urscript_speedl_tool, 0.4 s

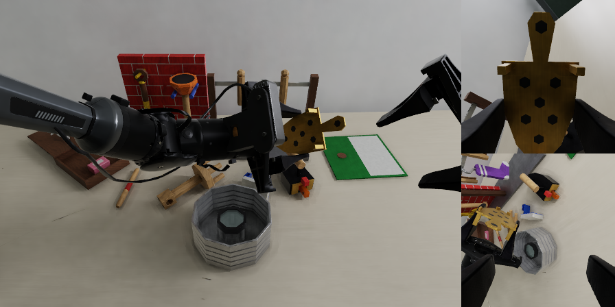R 211 232 295, -49 73 48, 58 68 -44, 85. L 96 285 402, 87 27 41, 13 69 -71, 62. Camera 452, -1 62 78, 100 2 0

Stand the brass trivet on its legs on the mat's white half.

speedl(in_tool([0.029, -0.090, 0.082, 0.45, -0.34, 0.85]), a=5) # right
rq_move(38) # right
speedl(in_tool([-0.007, 0.004, 0.003, -0.04, 0.23, 0.11]), a=5) # left
rq_move(199) # left
